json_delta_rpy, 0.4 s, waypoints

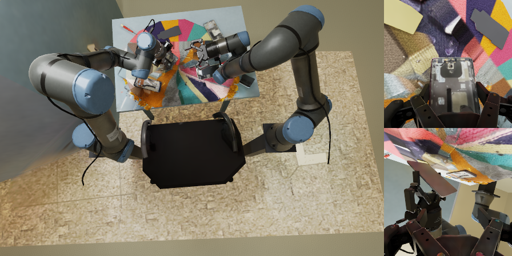R 408 15 146, -15 95 -28, -92 -24 -30, 88. L 472 135 67, 33 -15 -93, 69 -64 34, 80. Camera -178 -7 1118, 22 0 -98, -3 -100 -1

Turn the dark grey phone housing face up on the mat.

{"right": {"position": {"x": 2.2, "y": -14.5, "z": 0.4}}, "left": {"position": {"x": 15.1, "y": 7.0, "z": -18.1}, "rotation": {"roll": 18.2, "pitch": -4.0, "yaw": -6.6}, "grip": 0.80}}
